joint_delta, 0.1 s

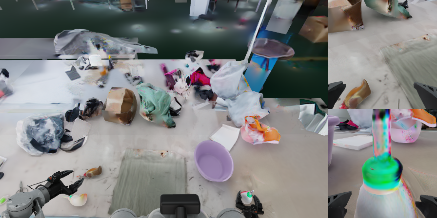R joints -138 -90 128 -103 25 -15 23, 232 -463 36, 94 -24 -23, -25 -97 -1, 79. L joints 141 -45 -168 -99 -29 29 -82, 257 510 281, 72 -40 -57, -48 -88 1, 79. Camera -76 46 1174, 67 1 -74, 0 -100 0

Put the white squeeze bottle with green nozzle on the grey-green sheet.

R500500499500499501499496
